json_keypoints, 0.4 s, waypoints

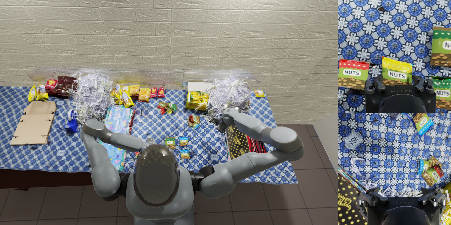R 420 -404 159, 21 6 -98, 70 69 19, 102. L 269 54 15, 16 -3 -99, 11 -99 4, 73. Camera -90 -27 1339, 48 -3 -88, -4 -100 1
{"right": {"points": [395.4, -411.8, 276.3, 377.5, -446.0, 147.4, 462.8, -362.5, 170.8]}, "left": {"points": [250.0, 57.5, 133.7, 274.6, 8.3, 17.3, 263.9, 100.6, 13.2]}}

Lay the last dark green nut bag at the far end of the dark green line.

{"right": {"points": [395.6, -411.7, 276.5, 377.6, -445.9, 147.6, 463.1, -362.4, 171.1]}, "left": {"points": [251.0, 56.9, 132.6, 276.4, 1.0, 16.7, 264.4, 106.1, 11.7]}}
